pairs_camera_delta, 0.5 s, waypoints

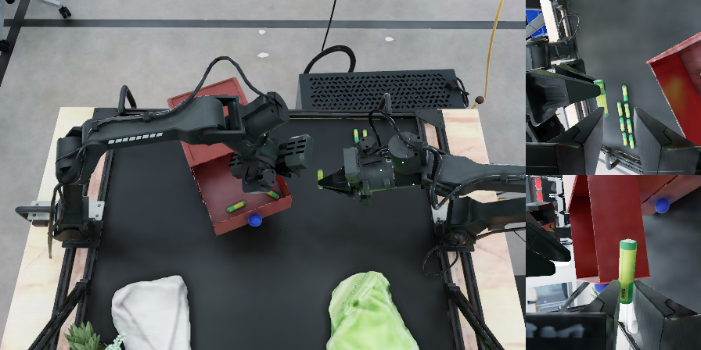R 132 20 896, -93 13 34, 37 38 85, 9. L 60 -5 862, 64 42 65, -75 11 66, 21. Camera 1037, -1 -42 -91

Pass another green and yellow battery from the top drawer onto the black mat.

R: position x=+83 y=+5 z=+97 rotation rx=-0.8 ry=+31.5 rz=-14.8 grip=-9 | L: position x=-56 y=+26 z=+21 rotation rx=+13.6 ry=-2.7 rz=+28.9 grip=+1
